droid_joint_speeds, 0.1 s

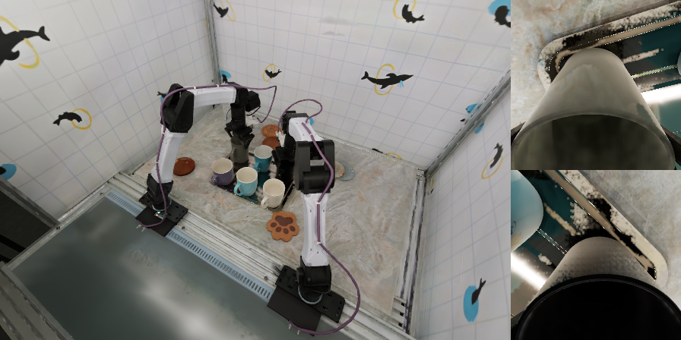R joints 34 130 114 -66 -2 -11, 395 -35 78, 11 10 -99, 70 -71 0, 80. L joints -17 121 105 -74 0 1, 391 195 99, -1 0 -100, -27 -96 0, 80. Camera -249 -264 783, 58 34 -74, 51 -86 0

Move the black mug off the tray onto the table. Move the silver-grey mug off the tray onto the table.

[-0.05, -0.07, 0.45, -0.55, 0.00, -0.03, 0.33, 0.03, -0.02, 0.41, -0.48, 0.00, 0.03, 0.33]
